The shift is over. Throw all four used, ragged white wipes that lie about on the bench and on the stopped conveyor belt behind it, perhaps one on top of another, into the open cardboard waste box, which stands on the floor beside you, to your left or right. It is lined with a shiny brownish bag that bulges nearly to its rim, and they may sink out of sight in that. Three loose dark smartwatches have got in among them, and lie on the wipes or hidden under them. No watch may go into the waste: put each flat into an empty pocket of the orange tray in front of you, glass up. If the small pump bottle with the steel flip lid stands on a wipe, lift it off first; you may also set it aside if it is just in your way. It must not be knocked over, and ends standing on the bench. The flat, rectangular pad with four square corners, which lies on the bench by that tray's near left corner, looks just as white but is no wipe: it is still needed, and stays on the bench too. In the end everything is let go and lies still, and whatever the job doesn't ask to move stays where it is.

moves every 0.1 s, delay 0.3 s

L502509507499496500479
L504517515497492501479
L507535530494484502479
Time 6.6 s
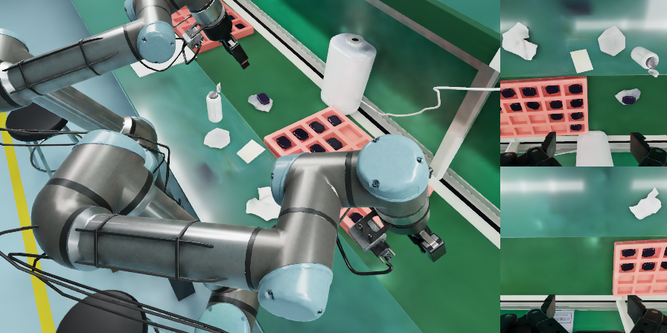C551 R577651333542588523451501587087 L494654472538589523450499586087

L510550542492477503490
L513565554489470504488
L514575563488465504500
L515582569487462504500
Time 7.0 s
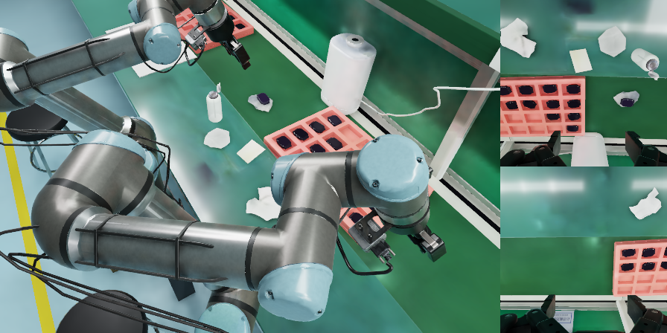C551 R577651333542588523451501587087 L495657476537590524444500583072

L516586572486460504500
L516588573486460504500
L516589574486459505500
L517588574486459505500
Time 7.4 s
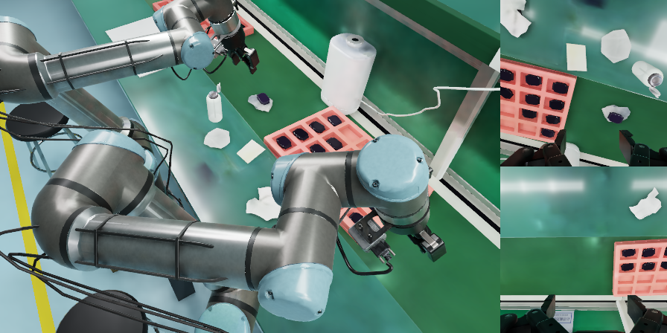C551 R577651333542588523451501587087 L499673490527593524424505565066

L518587575486459505500
L519586575486459504500
L519586576486459504500
L519582573487461504500
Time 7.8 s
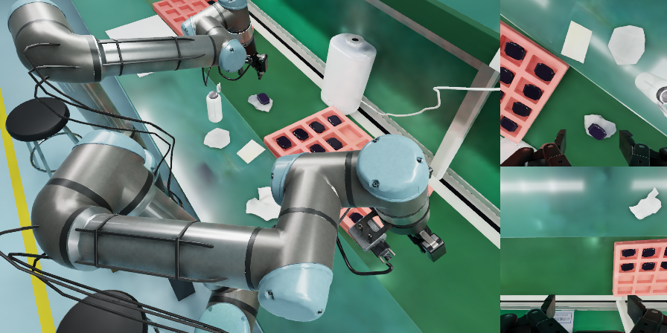C551 R577651333542588523451501587087 L503695507516597520407508535066

L519579571487462504500
L518571564488466504500
L516564558490469504500
L513553548491474503500
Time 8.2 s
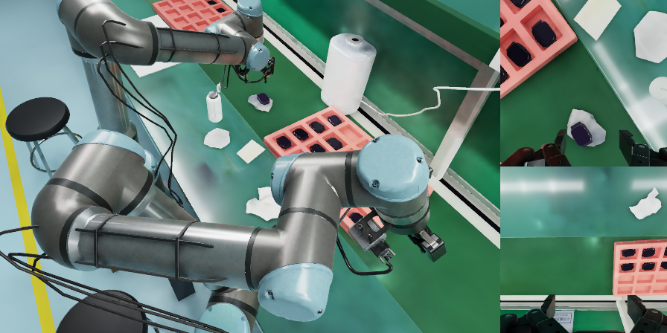C551 R577651333542588523451501587087 L508715525507599512400507501066

L511545540493478503500
L508534530494484502500
L506525522496488501500
L504516514497493501500
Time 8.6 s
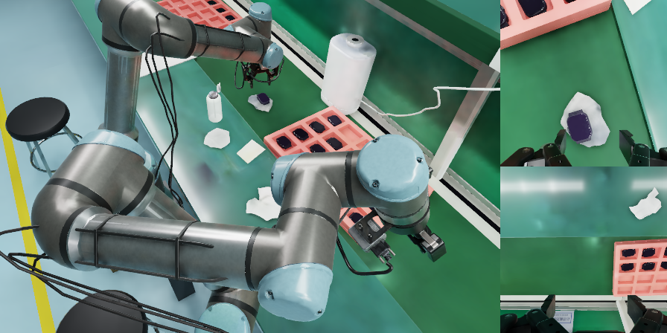C551 R577651333542588523451501587087 L512730539501600504403503475066

L502509508498496500500
L501505504
L501503502
L500501501
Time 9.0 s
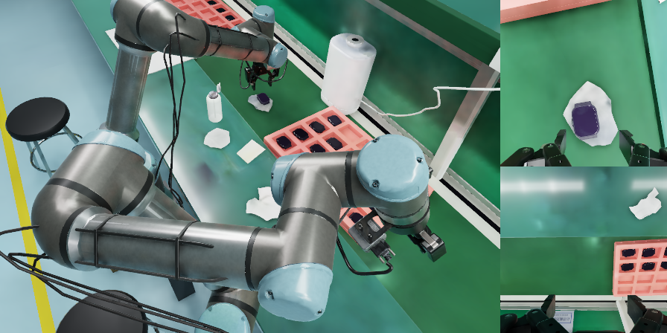C551 R577651333542588523451501587087 L513737545500600501407500464066

L500501501
hold
hold
hold
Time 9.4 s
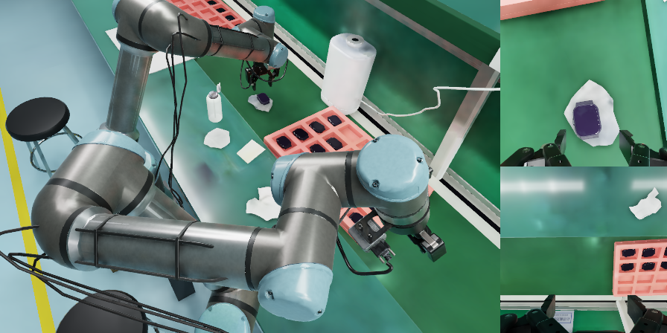C551 R577651333542588523451501587087 L514738546500600500407500463066

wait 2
L503506498504495502500
L505513496507491503500
L507524495510487505500
L507534494511485506500
L505538496509488505500
L503539498506491503500
L501533500504495502500
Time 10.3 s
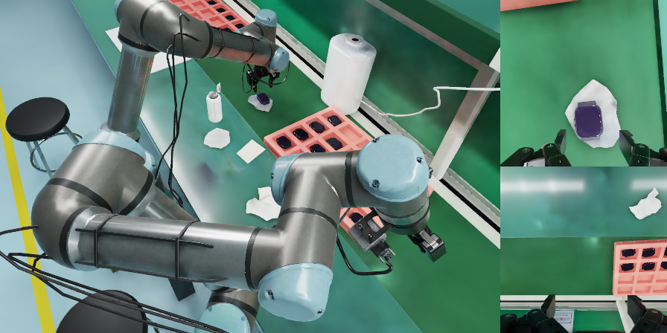C551 R577651333542588523451501587087 L515740546498600504410500457066

L500527500502497501500
L499518500
L499511500
L500506499
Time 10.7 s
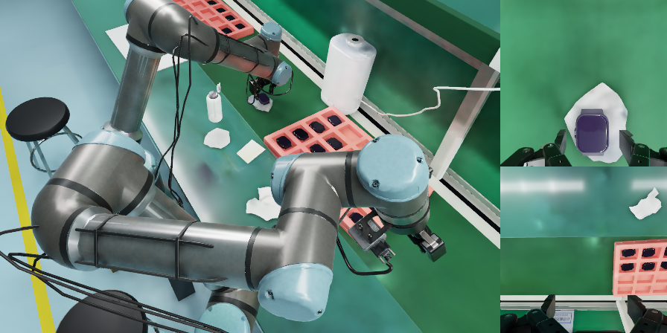C551 R577651333542588523451501587087 L515749545494599510414500449066

L500503499
L500502499
hold
hold
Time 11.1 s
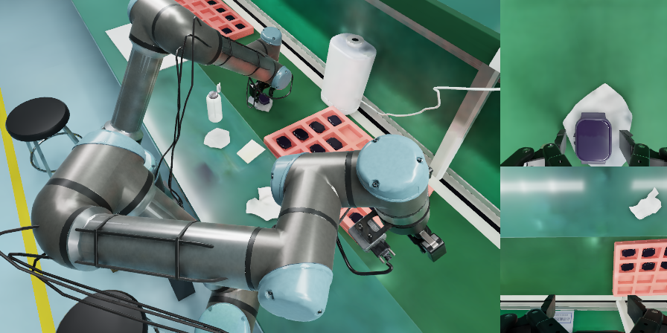C551 R577651333542588523451501587087 L515752546494599510414500448066

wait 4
L500500500500500500460
L500499500500500500460
L500499500500500500460
hold
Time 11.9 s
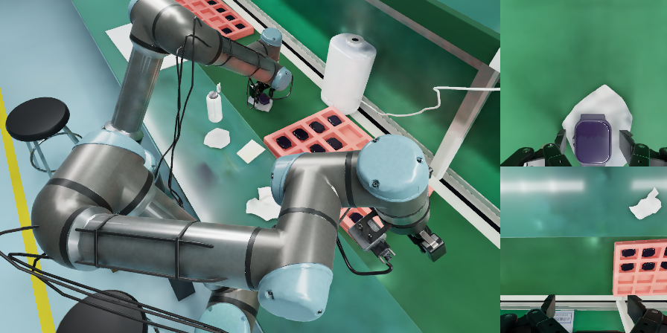C551 R577651333542588523451501587087 L515753545494599510414500449066

L500499500500500500460
L500499500500500500460
L502488499500500500460
L503477497500500500460
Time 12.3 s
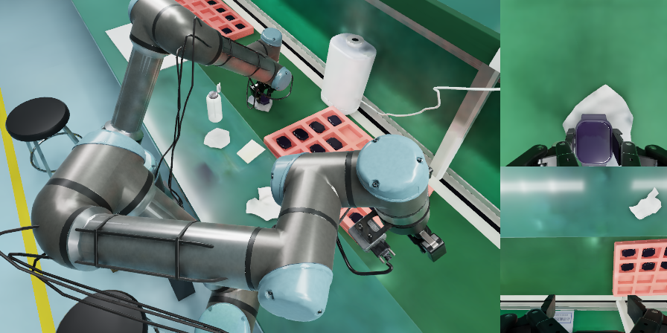C551 R577651333542588523451501587087 L515753545494599510414500449046

L512461488
L520448480
L535446464499500499490
L547448451498499498490
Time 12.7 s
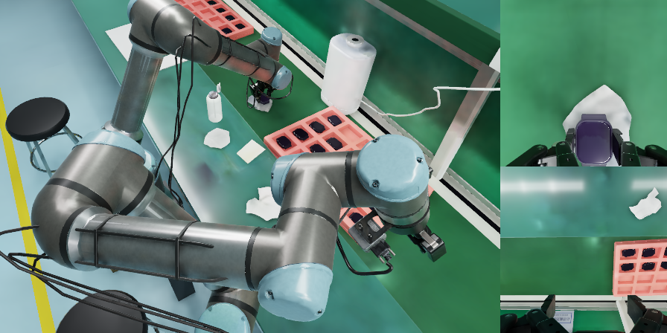C551 R577651333542588523451501587087 L515751545493599510414499449046

L559459437498499498490
L567469428497498497490
L572480421497498498490
L575488418497498498490
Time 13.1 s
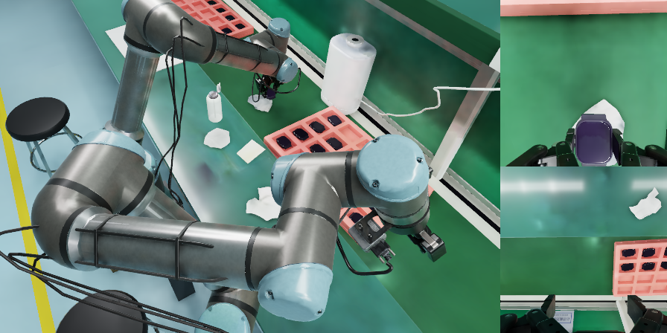C551 R577651333542588523451501587087 L523739537494599509414499448046

L577495416497498498490
L577500415497498498490
L578503414497498498490
L577506414497499498490
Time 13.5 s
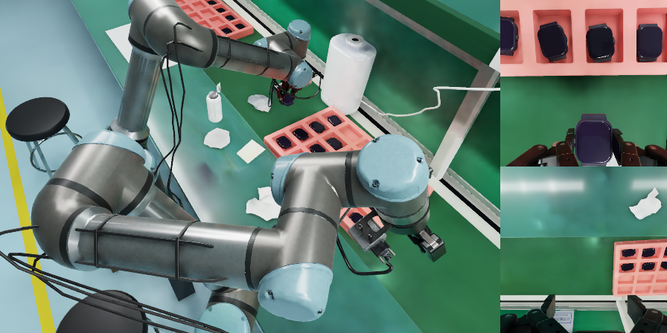C551 R577651333542588523451501587087 L539733519495600507415499447046

L578506414497499498490
L578506414497499498490
L575507418497498498490
L572507421497498498490
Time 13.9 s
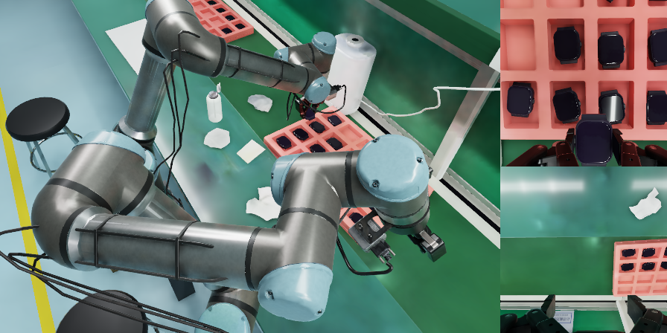C551 R577651333542588523451501587087 L558734499497600505416500446046

L564506429498498498490
L558506435498499498490
L548505446
L541504454
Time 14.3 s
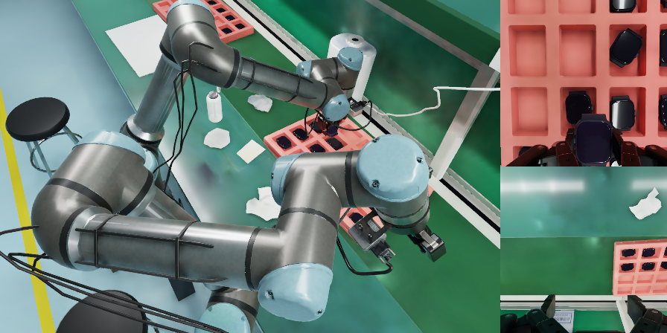C551 R577651333542588523451501587087 L576735480498600502417500445046

L531503466498499499490
L523503474
L515502484
L509502490
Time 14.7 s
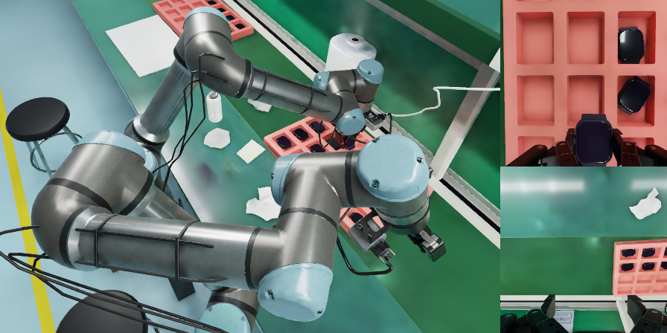C551 R577651333542588523451501587087 L588736466500600501417500444046

L505501495
L503501497
L502501498
hold
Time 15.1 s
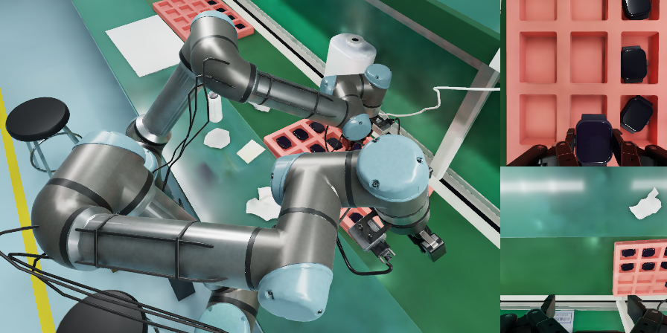C551 R577651333542588523451501587087 L593737461500600500417500444046

hold
hold
hold
hold
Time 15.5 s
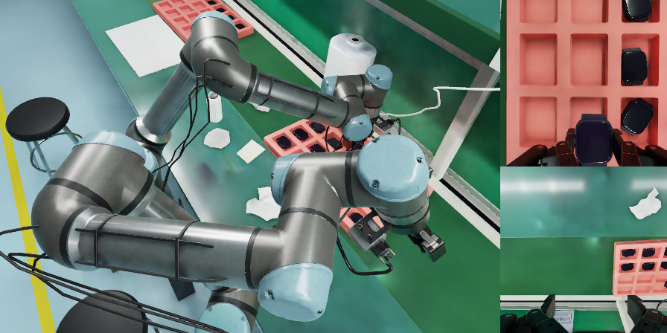C551 R577651333542588523451501587087 L593737461500600500417500444046

hold
L503507499
L506515497
L506521497
L505526497
L503523498
L501520498
L499515499
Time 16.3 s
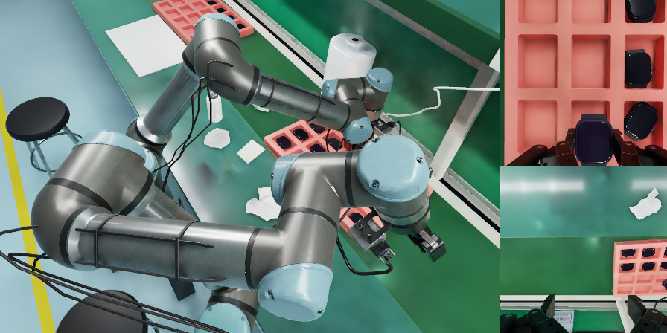C551 R577651333542588523451501587087 L594740460500600500417500444046

L499509499
L499506500500500501514
L499503500500500501510
L499502500500500501510
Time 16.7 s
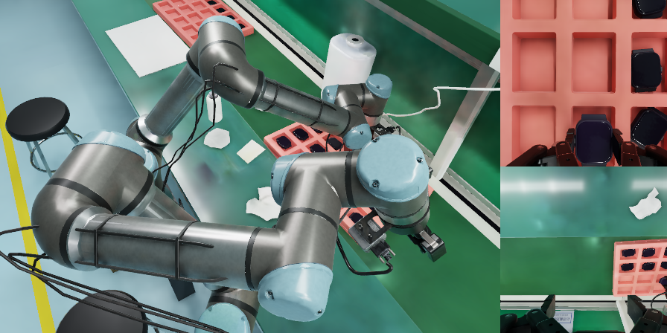C551 R577651333542588523451501587087 L595744460500600500417500444046

L499501500500500500510
L499500500501500500510
hold
hold
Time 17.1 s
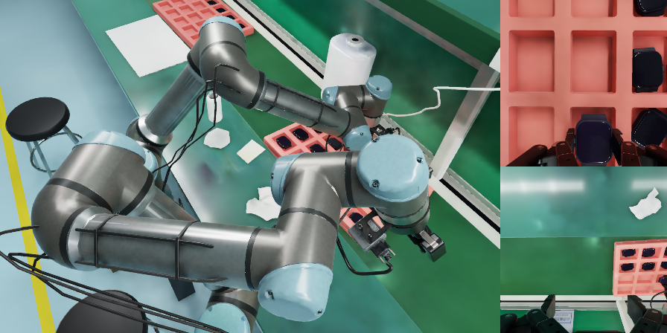C551 R577651333542588523451501587087 L595745460500600500417500444052

hold
hold
hold
hold
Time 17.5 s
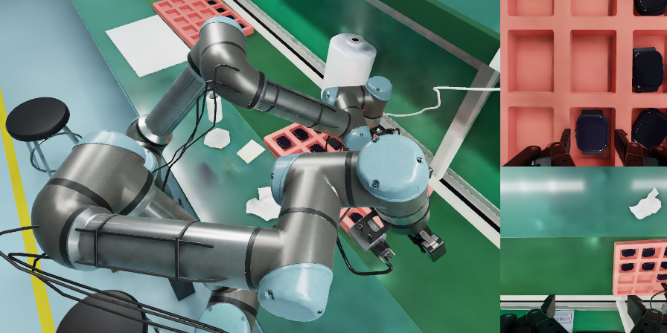C551 R577651333542588523451501587087 L595746460500600500417500444056

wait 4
L497490498
L493479496
L477467486499503500468
L462458478499506500468
L442459466499511500468
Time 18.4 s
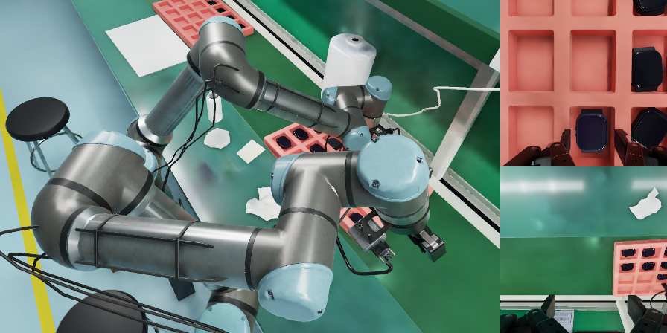C551 R577651333542588523451501587087 L595745460500600501417500444056

L427463457500515500490
L415474451500518500478
L408483447500519500492
L404491445500520500500
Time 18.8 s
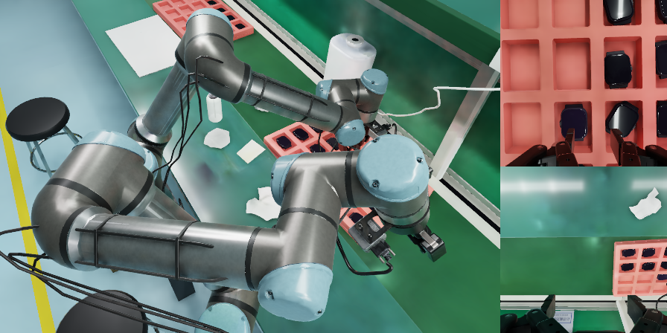C551 R577651333542588523451501587087 L587736455500600500415500447039

L402496445500520500500
L405499447500520500500
L409501449500519500500
L418502454500517500500
